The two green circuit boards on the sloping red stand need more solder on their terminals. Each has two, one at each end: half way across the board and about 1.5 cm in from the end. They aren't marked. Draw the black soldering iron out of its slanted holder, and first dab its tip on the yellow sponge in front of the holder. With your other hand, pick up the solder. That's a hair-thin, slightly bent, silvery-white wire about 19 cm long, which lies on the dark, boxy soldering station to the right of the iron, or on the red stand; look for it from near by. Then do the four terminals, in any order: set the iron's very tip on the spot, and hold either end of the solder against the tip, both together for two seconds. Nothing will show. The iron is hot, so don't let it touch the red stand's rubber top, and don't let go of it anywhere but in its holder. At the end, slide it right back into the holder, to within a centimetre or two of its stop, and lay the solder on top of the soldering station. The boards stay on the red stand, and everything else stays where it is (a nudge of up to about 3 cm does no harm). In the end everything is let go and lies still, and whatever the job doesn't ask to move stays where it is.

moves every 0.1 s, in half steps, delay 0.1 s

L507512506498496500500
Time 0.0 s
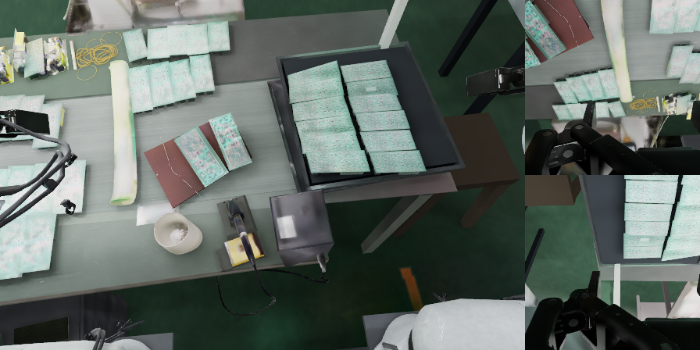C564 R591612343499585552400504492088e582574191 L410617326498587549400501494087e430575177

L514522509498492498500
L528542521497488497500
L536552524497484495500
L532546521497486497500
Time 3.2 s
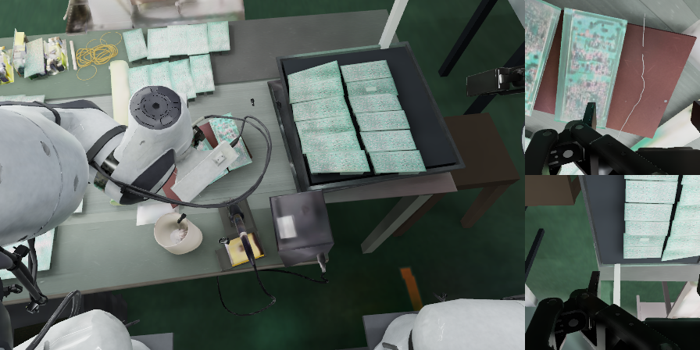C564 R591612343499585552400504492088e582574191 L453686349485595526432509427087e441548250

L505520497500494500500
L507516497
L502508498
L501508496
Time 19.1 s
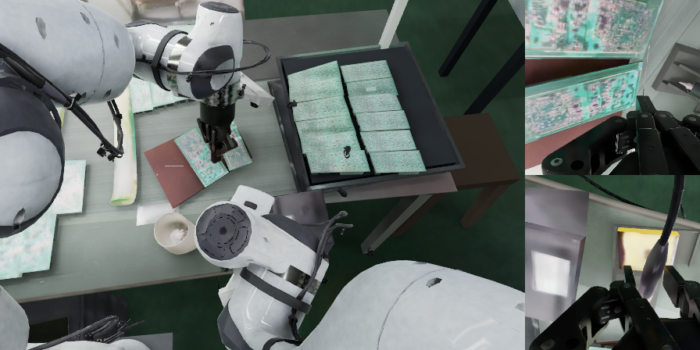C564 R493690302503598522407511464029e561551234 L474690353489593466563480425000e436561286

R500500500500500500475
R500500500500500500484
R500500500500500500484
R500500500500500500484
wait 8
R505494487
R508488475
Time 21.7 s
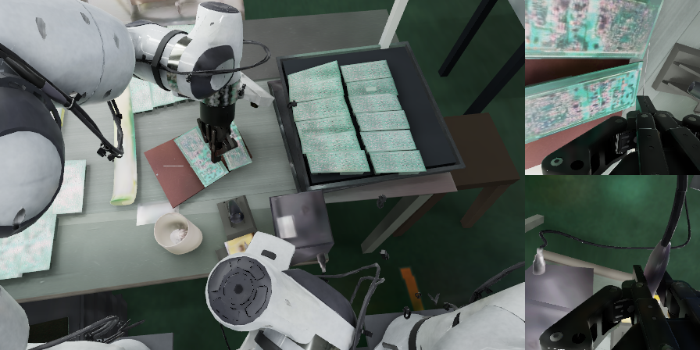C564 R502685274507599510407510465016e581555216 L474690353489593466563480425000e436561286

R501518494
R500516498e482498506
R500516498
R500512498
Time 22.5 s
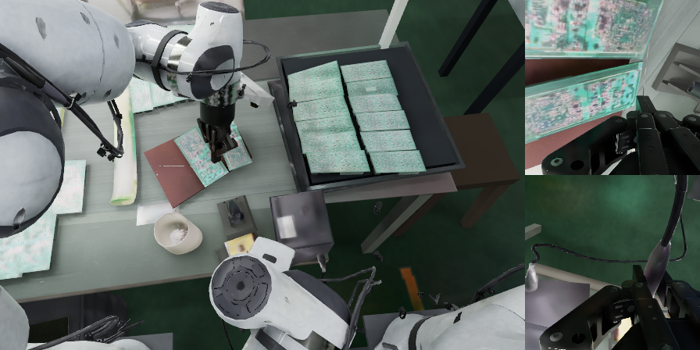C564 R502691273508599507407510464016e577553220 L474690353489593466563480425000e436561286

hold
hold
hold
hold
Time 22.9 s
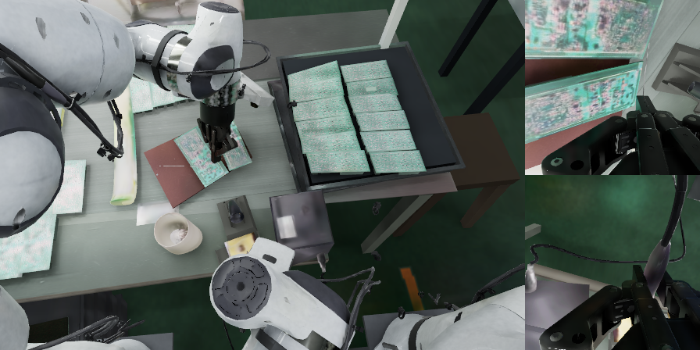C564 R502691273508599507407510464016e576553221 L474690353489593466563480425000e436561286

hold
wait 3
R500486500500502502490
R500472500500504502490
R502436500500508508490
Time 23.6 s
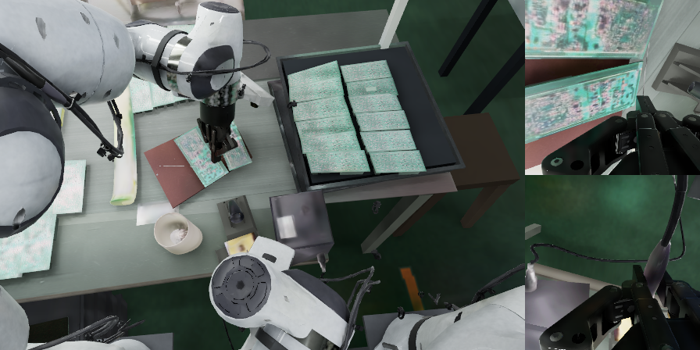C564 R502690273507599507407509465016e578554219 L474690353489593466563480425000e436561286

R504414501501510513490
R499414533502514517490
R496434565504516519490
R488476583501514515490
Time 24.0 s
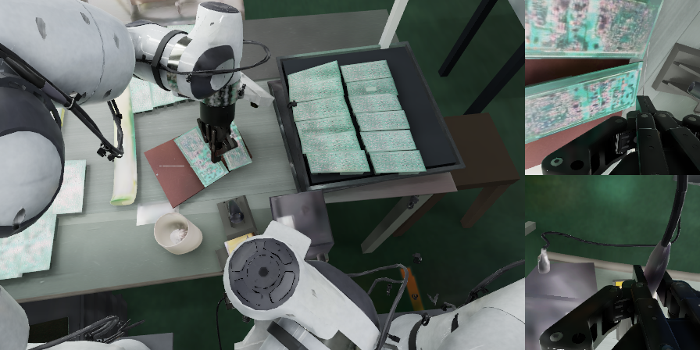C564 R501674278498599510403501474016e590559210 L474690353489593466563480425000e436561286

R488502573500508510490
R484516564500506508490
R488508545501504506490
R491506543501504506490
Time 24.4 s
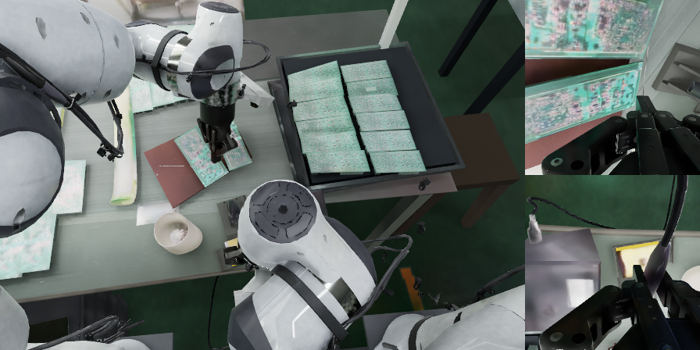C564 R499674293491599511402494482016e582555215 L474690353489593466563480425000e436561286

R487508552502506509490e464486533
R486516573502508511490
R490512547499504506490
R487510542501504506490
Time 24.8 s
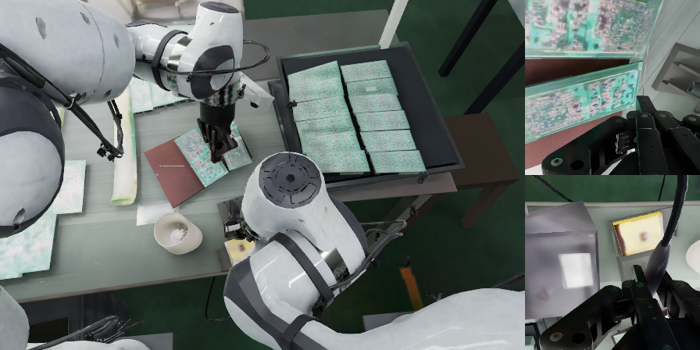C564 R497676304487598512402488486016e574552224 L474690353489593466563480425000e436561286

R487510550503504507490
R490516557503506507490
R489520549
R489518532
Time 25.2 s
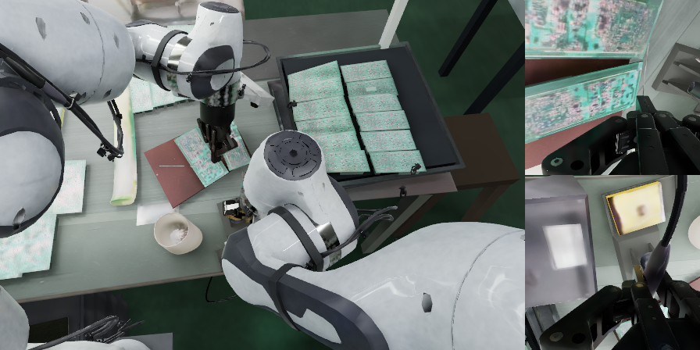C564 R495679315483598514402484490016e569549235 L474690353489593466563480425000e436561286

R492514519500500502490
R496514520
R498512518
R496514518
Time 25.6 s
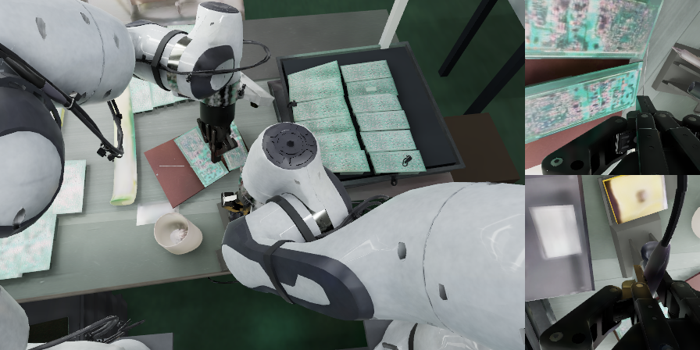C564 R494682319482597514402483490016e566548244 L474690353489593466563480425000e436561286

R495512515
R496508509
R498506508
R498508508
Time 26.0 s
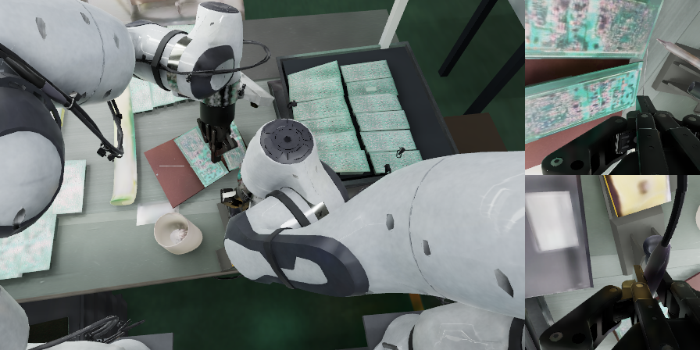C564 R493685322482597514402483490016e565548251 L474690353489593466563480425000e436561286

R498510510
R498510510
R499504506
hold
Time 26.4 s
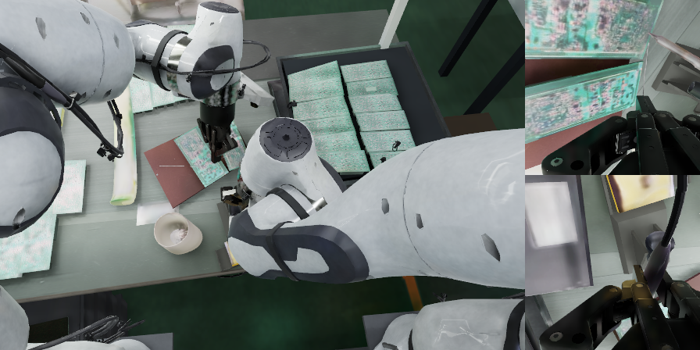C564 R493686324482597513402483490016e565548254 L474690353489593466563480425000e436561286

hold
hold
hold
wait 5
R498506502 L498508498
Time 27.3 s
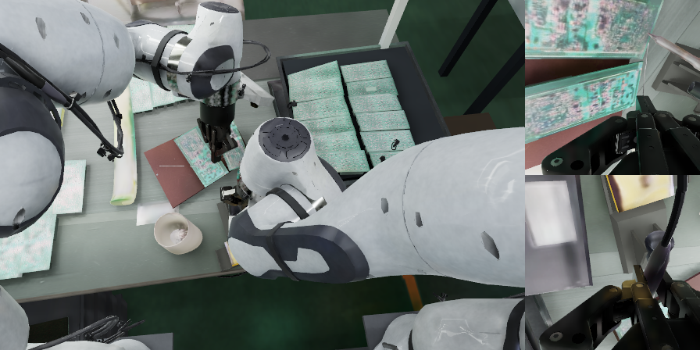C564 R493686324482597514402483490016e565548255 L474690353489593466563480425000e436561286

R495512503 L499516496
R495514505 L499522496
R497510505 L500520498
R497504503 L498518500e518504504
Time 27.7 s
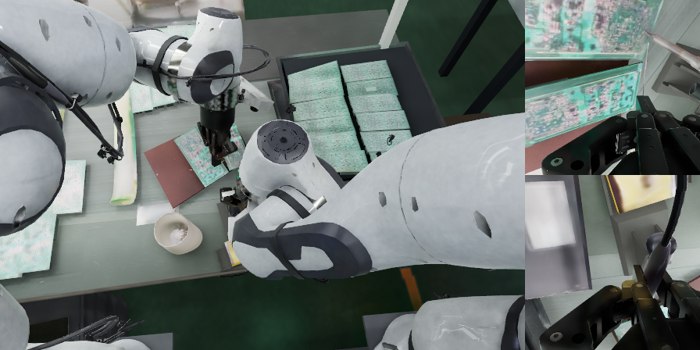C564 R492688324482597514402483490016e565548258 L474693352489593466563480425000e436561287

R498502502 L500512500e520502500
L502512498
L500510498
L496510501
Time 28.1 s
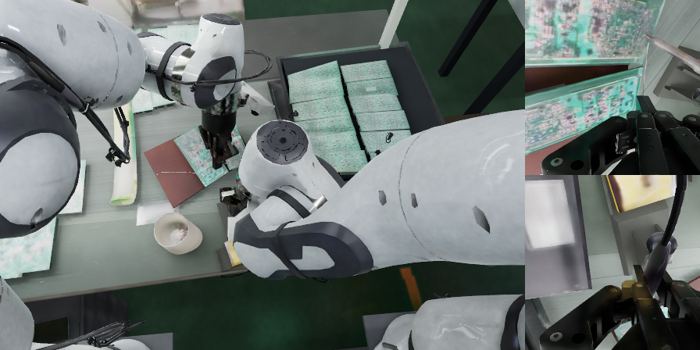C564 R492688324482597514402484490016e565548258 L474695351489593466563480425000e438562287

L500508502
L502504502
hold
hold
